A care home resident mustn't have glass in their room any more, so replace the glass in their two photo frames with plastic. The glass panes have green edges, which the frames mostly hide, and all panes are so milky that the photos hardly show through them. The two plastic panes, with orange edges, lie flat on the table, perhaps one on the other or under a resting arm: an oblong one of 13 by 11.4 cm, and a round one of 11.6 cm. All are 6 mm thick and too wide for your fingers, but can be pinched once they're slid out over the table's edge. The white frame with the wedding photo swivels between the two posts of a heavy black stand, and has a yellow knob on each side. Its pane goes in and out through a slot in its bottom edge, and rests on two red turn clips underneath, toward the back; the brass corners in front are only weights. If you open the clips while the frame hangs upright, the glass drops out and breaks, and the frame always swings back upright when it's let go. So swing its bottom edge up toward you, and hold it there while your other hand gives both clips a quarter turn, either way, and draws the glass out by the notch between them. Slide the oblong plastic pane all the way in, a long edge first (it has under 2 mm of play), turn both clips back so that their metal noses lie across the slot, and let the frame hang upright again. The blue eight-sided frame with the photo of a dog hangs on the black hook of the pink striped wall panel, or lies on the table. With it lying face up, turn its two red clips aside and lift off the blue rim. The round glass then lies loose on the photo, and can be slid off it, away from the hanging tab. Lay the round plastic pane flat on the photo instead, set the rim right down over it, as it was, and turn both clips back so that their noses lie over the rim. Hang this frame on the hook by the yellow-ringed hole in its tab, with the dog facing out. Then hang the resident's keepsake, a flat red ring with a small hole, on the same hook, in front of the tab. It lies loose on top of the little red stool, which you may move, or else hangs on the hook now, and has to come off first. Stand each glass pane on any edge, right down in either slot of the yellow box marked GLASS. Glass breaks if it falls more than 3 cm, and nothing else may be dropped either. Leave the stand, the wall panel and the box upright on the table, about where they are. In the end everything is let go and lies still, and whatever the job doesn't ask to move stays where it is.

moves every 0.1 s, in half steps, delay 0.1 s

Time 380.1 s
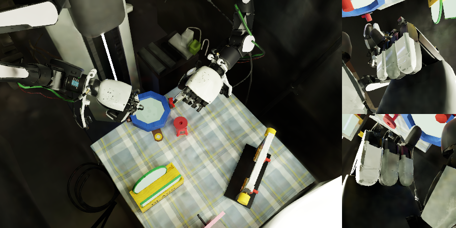C565 R463713355530585544406518529032 L505707368418549530457481412032

L481510496463560469500
L479512495464562471500
L480514498466562472500
L482518502469566471500
L485522504471570468500
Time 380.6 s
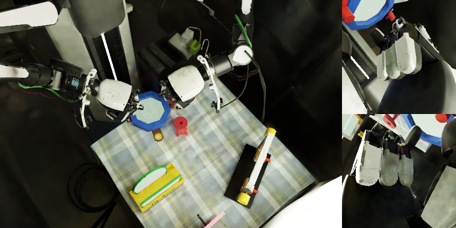C565 R463713355530585544406518529032 L501710368451575545417476449032

L490514500482542480500
L494504498492514494500
hold
hold
hold
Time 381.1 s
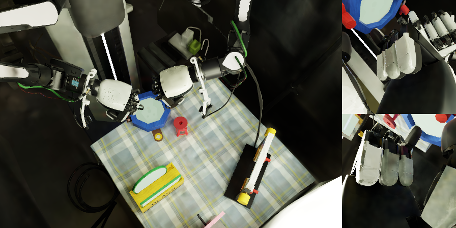C565 R463713355530585544406518529032 L499713369471584545405482473032

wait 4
R500516500 L500514500
R499532502 L499530502503502499500
R499542504 L501540503
R500544507 L497540501
R501528506503500499473 L496524499500500500473
R501512503503500499473 L497510498500498500473
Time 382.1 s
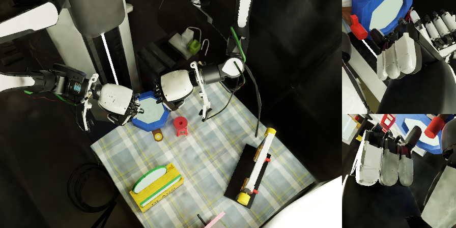C565 R463719355530585543406518529030 L500719369472584546405483474030

R503502499501500498484 L497500498500498500483
R501500498498500499495 L497500498500500500495
R499500487496482499495 L494500501500482500500
R499498477494466498495 L492500504502466501500
R496498471493456500490 L490500500502454501490
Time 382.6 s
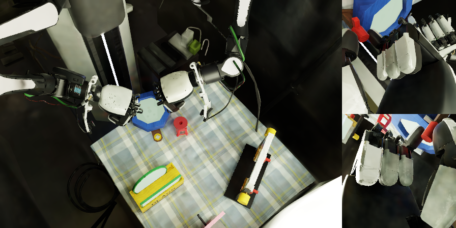C565 R463720356525584548404519518015 L500720368467585542409483463015

R494500467492454502490 L489500498502450501490
R497500466490452500490 L486500495502448501490
R498500464491452499490 L487500498502450501490
R499500466491454499490 L487498498503454502490
R502500465491456496490 L486500500505456503490
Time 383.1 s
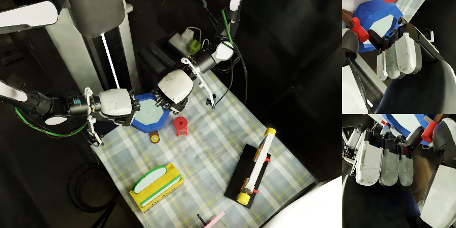C565 R462720355504583555404518480015 L498720366454585525429482432015

R505498467491454496490 L487500498505458503490
R507498473493454495490 L484500501505460506490
R510498475493454495490 L486500503507462507490
R509498480496452495490 L486500503507464507490
R509500480496452495490 L486500500505464506490
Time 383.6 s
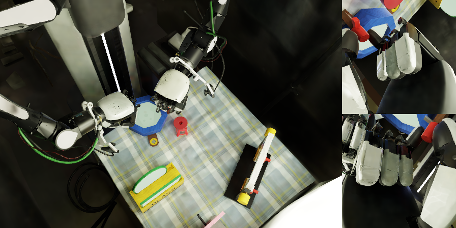C565 R460720352482584551420518442015 L496720364449586507455481413015

R508500481496450495490 L481500499506462509490
R507500486498450496490 L478502500505458511490
R507500490499450494490 L477500499505456511490
R506500492501450496490 L478500497502452511490
R505500493499448497490 L477500494502450511490
